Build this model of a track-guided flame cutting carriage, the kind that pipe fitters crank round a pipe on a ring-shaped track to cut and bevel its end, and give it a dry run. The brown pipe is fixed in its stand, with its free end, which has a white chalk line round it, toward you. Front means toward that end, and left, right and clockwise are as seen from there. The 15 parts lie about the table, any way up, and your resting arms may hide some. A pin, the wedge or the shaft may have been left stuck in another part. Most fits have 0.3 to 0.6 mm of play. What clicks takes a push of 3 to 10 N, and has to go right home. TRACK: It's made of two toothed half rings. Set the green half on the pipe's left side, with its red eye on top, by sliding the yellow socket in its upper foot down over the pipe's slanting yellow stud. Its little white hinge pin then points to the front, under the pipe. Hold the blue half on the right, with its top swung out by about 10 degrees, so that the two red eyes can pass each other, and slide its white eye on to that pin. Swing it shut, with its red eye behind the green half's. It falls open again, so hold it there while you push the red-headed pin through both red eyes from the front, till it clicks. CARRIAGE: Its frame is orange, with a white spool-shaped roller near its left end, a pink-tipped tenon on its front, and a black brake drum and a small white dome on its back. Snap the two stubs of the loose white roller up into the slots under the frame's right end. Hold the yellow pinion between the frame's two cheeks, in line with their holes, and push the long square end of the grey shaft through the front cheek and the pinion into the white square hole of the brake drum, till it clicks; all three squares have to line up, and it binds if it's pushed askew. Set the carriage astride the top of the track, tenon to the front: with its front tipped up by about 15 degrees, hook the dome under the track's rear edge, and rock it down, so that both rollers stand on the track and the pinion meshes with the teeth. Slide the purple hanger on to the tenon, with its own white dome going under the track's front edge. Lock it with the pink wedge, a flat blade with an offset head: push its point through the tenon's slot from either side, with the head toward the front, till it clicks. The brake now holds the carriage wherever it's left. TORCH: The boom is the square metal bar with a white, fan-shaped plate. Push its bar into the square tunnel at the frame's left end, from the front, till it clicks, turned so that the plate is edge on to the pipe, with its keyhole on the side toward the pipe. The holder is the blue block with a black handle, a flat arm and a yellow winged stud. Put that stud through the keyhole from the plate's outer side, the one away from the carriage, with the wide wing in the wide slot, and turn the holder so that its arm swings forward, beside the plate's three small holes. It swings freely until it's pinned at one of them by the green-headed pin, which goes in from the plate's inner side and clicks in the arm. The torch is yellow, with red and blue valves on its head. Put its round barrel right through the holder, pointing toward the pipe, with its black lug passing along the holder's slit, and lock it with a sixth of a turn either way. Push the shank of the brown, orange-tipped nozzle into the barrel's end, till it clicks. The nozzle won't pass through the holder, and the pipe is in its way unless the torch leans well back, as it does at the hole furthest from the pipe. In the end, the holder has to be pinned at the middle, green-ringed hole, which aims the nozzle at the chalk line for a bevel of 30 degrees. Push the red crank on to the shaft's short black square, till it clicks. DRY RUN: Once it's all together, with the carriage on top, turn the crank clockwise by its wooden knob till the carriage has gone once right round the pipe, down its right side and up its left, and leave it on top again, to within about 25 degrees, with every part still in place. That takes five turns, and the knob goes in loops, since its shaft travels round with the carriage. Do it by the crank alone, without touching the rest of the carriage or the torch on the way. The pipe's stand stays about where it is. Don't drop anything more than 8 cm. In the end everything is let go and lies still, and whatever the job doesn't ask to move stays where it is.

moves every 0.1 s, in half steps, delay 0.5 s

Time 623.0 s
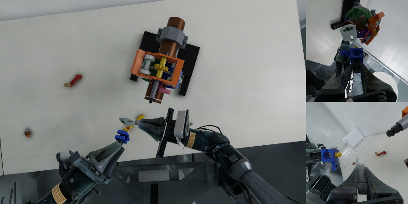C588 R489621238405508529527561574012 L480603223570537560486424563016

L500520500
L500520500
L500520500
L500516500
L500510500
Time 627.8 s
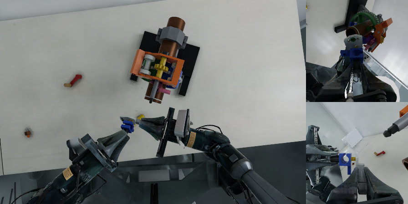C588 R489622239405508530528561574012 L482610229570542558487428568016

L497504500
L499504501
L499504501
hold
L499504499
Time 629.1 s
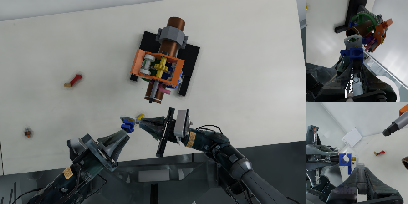C588 R489622238405509530529561573012 L482611229570542558487428568016

R501496501 L501494507497484489490
L501498504500488492490
L503502503501492496490
L500504500503502503490
R503508506 L497504497504510510490
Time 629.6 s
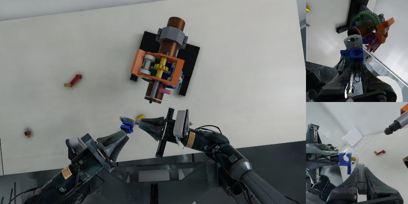C588 R489622238405509530529561574012 L481610229570543556489429569016

R503506506 L499504496503510508490
R503506506 L499502499503506506490
R504506507
R504504507
R503504506
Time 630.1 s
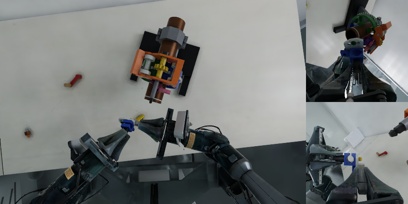C588 R488621237404507528526561575012 L482610230569541560481430569016

R503504506
R501504504
R501502504
R501500504
hold
hold
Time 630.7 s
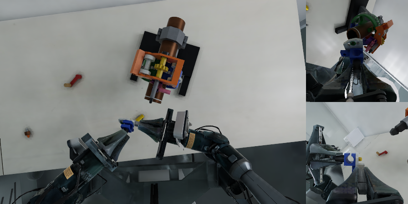C588 R488621237404507528526561575012 L482611230569542558486429569016

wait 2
L501500504
L503504506
L504506507
L504506507
L503504503
R499498496
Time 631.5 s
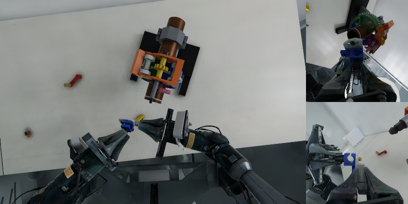C588 R488622237404508528527561575012 L482611230569543558487429569016

R497498494
R499498496
R499498496
R499498496 L500500497
R499498496
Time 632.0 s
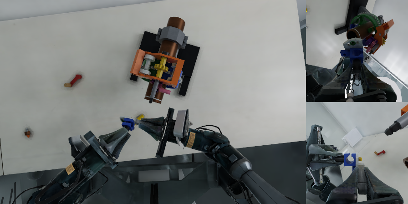C588 R489622238405509529528561574012 L482612231570543558488428568016

R499498496
R499498496
R499498496
hold
L499502501506510511490
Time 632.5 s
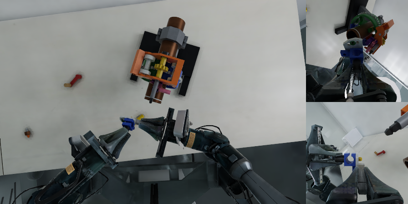C588 R489622238405509529528561574012 L482612231570543558487428568016

L501504504510518521490
L501504504511524528490
L500500503511526531490
L501502501511528531490
L501502499511528531490
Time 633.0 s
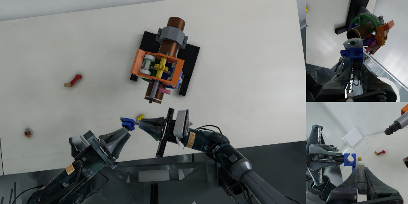C588 R489622238405509529528561574012 L482612231570543558487428569016

L501504499513528533490
L501504499513528533490
L500504500510528533490
L500506500510526533490
L500508500510526533490
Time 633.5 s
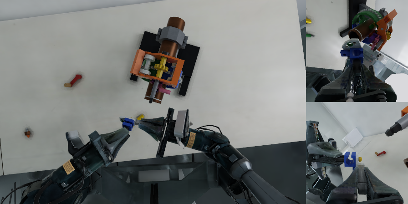C588 R489622238405508529528561574012 L482612230570552550513423562016

L500508500510526533490
L499508501510526533490
L497508500511528534490
L497508500511528534490
L497508500513528533490
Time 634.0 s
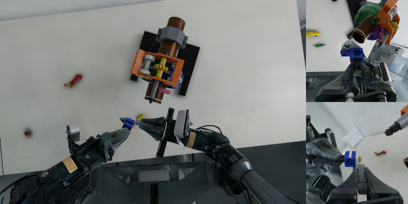C588 R489622238405508529528561574012 L482613230566562542538424552016

L497508500514528534490
L497508500513530535490
L497508500513530535490
L496508501513530535490
L496508501510526533490
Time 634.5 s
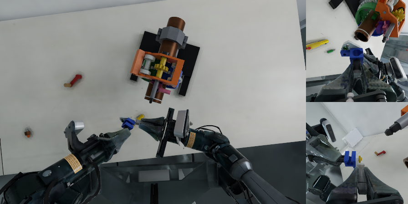C588 R489622238405508529528561574012 L481613230559573536562431538016

L496508501510524530490
L496508501506516520490
L496508501503510511490
L497506500500506506490
L500506500500504506490
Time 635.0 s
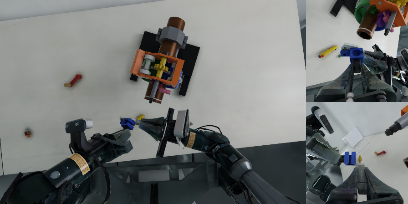C588 R489622238405508529528561574012 L480614230547582532583446517016

L500506500
L499506501
L499506501
L499506501
L499504499
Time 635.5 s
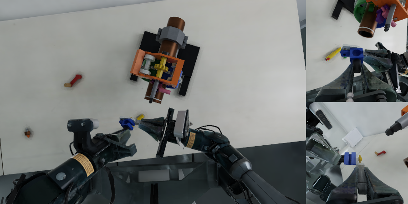C588 R489622238405508529528561574012 L480614229542585532588453508016

hold
hold
hold
L500502500499500499517
L500502500499500499517
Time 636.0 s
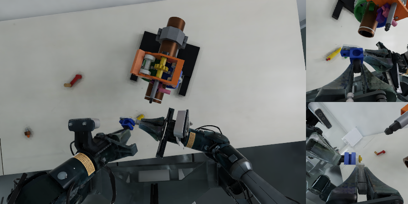C588 R489622238405509529528561574012 L480615230541585531589454507016

L500502500500500500513
R501504504
R501504504 L501496499
R501504504 L500496500
R501504504
R501504504 L496486496
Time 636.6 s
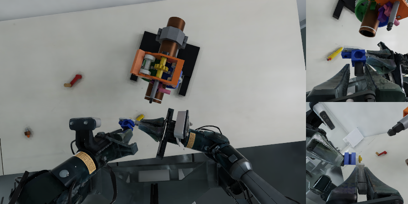C588 R489621237404507529527561574012 L480616230540586530589456507031

R501504504 L492476494
R500502503 L487468490
L486462489
L486456489
R500502503 L484456490
L490466493
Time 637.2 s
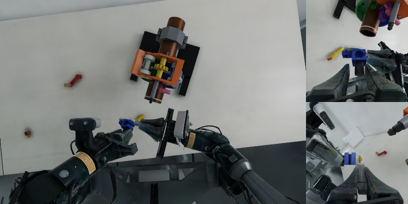C588 R489621237404507528527561574012 L480616229540586530589456507032

L494476497
L499484499
L500486500
L500486500
L500486500
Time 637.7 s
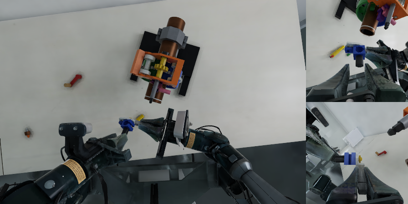C588 R489622237404508528527561574012 L477610227540586530589456507032

L500488500
L500492500
L500496500
hold
hold
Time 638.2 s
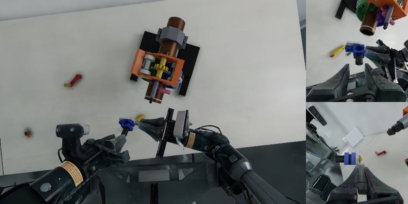C588 R489622238405508529527561574012 L476609227540586530589456507032

hold
R525514489504496493490
R551528477507492487490
R562536469509490483490
R567540456509490480490
R568540452509490480490
R572540451507490479490
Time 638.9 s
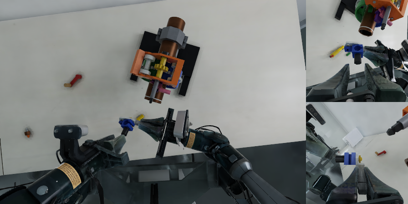C588 R489622238405508529528561574012 L476608227541586531589455507032

R552532459504492484490
R557530475504498484490 L494490497500500500507
R568532489507506482490 L492482494500500500507
R579534494509512480490 L489476492
R576528514509518480490 L501504507503504503500
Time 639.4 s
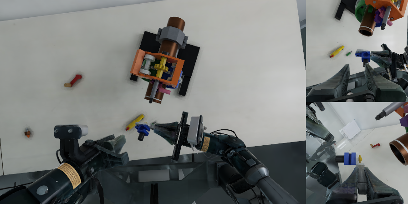C588 R502628233405518526532554578012 L476608227541586531589455507032

R571518531509524483490 L514532523508508506500
R562512540507526484490 L521546530511510506500
R559506545507528487490 L527566538514514509500
R559500548506528489490 L532578538516516510500
R561496552506530492490 L535582538518518510500
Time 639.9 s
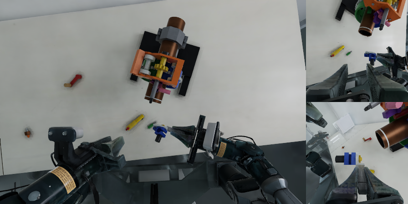C588 R516632231409527531541545579012 L475605226541586531589455507038

R562488557507530493490 L534586534520520511500
R564484558508532494490 L532586530521522510500
R565480559507532496490 L531586525523522511500
R568478557506534497490 L528584517521524513500
R569474555507534499490 L527580513520524511500
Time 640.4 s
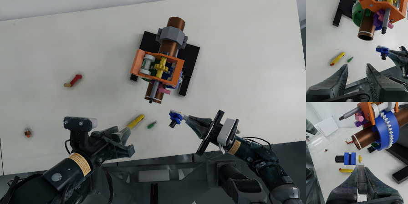C588 R528632240418532548558537573012 L478613232540584535590457498038

R571472554507534499490 L525578509520524511500
R573470551507534499490 L523576503521526510500
R576468548507534499490 L521574496521526510500
R578466544507534501490 L518572493520526511500
R555478530504524501490 L513550493513518507500
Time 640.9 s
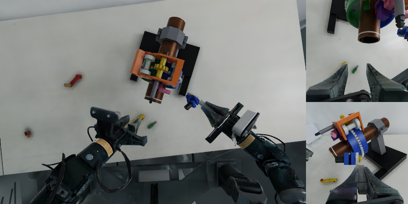C588 R540628251432532566573530561012 L484629238540582542592465481038

R555476527504524501490 L511548489513518507500
R562472528504528501490 L511552483514522506500
R575464533507532501490 L513562479516524507500
R557474523504524501490 L509548483511518506500
R558472518506524503490 L506544480510518504500
